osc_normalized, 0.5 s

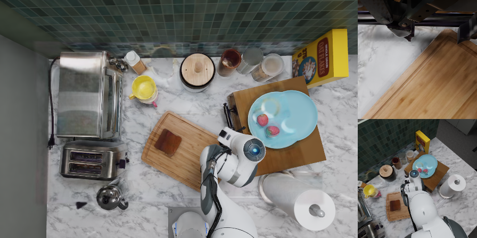R 434 -185 67, 0 0 -100, -98 -21 0, 72. Camera 507 31 1070, 4 2 -100, -1 -100 -2

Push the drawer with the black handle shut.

[-0.012, 0.072, 0.144, 0.000, 0.000, 0.000, -0.74]
